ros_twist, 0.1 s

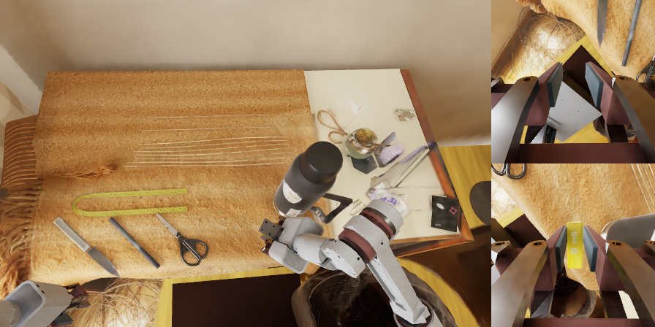R 566 -72 114, 28 10 -95, 81 -56 18, 20. L 446 309 151, 0 0 -100, 70 -72 0, 29. Camera 448 50 779, 40 -11 -91, -8 -99 9

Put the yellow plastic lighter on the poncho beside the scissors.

right_twist: {linear: {x: 0.060, y: 0.111, z: -0.054}, angular: {x: 0.18, y: 0.15, z: -0.25}}
right_gripper: {position: 0.000}
left_twist: {linear: {x: 0.000, y: 0.000, z: 0.000}, angular: {x: 0.00, y: 0.00, z: 0.00}}
left_gripper: {position: 0.030}
